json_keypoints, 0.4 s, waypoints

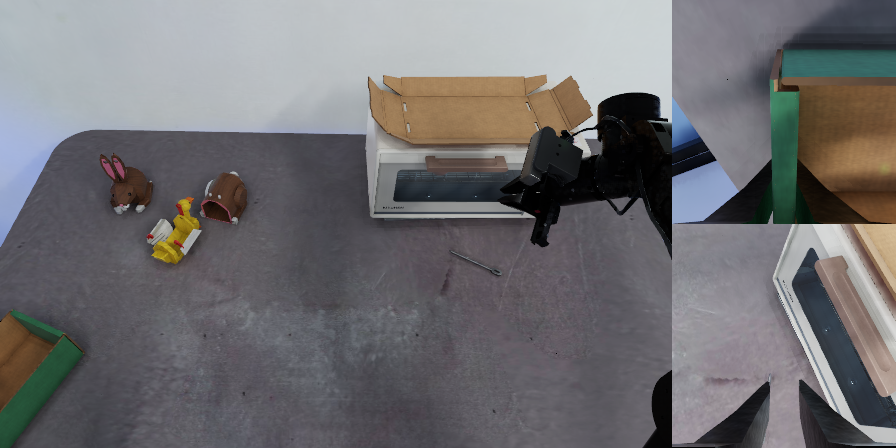R 458 -266 223, 45 51 -74, 88 -40 26, 17. L 138 526 39, -2 -6 -100, 92 -40 0, 8. Camera 3 -5 739, 62 -1 -79, -1 -100 1
{"right": {"points": [404.4, -327.1, 311.1, 441.8, -258.7, 218.0, 474.2, -273.4, 227.5]}, "left": {"points": [140.1, 532.2, 158.8, 150.6, 519.9, 39.1, 124.7, 531.2, 39.0]}}

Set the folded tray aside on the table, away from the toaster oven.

{"right": {"points": [430.0, -349.2, 315.3, 478.8, -278.3, 229.8, 509.3, -286.0, 248.6]}, "left": {"points": [141.7, 537.5, 155.3, 149.6, 532.4, 35.3, 131.2, 540.2, 35.4]}}
